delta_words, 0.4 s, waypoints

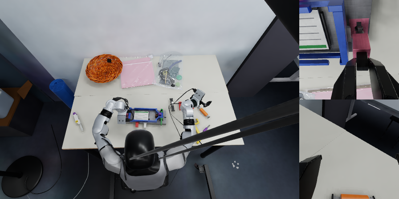R 343 874 499, 83 27 48, 54 -24 -81, 81. L -177 944 440, 1 97 25, -100 -1 5, 12. Camera 1046, -1 87 49, 100 2 0

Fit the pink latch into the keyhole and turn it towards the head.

R down 97 near 43 tipnear 5 cw 2 tipleft 28 open 1 L right 0 close 12
